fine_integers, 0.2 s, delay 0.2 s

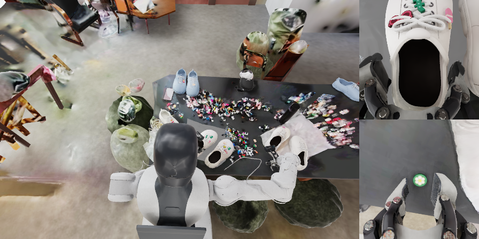R 281 -694 20, 26 6 -96, 22 -98 0, 39. L 394 -165 60, 53 -52 -67, -70 -72 0, 99. Camera -152 -37 1364, 51 2 -86, 3 -100 0
28099,-69403,1974,-30631,-3426,-4107,3937,39447,-16465,6013,24255,-9822,10793,9940

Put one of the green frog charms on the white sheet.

28853,-67247,6121,-30547,-3688,-3940,3990,39435,-16482,6017,24274,-9815,10784,5872
